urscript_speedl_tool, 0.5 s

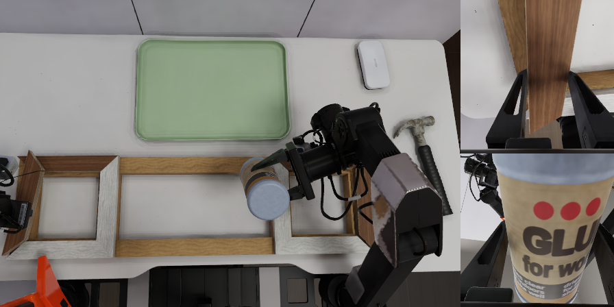R 103 697 93, -91 23 -33, 40 43 -81, 69. L -389 787 45, 1 100 6, 99 0 -10, 37. Camera 873, 5 98 22, 100 -6 0

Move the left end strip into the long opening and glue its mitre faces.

speedl(in_tool([0.000, 0.000, 0.000, 0.00, 0.00, 0.00]), a=5) # right
rq_move(128) # right
speedl(in_tool([0.027, 0.097, 0.001, -0.04, -0.01, 0.45]), a=5) # left
rq_move(216) # left
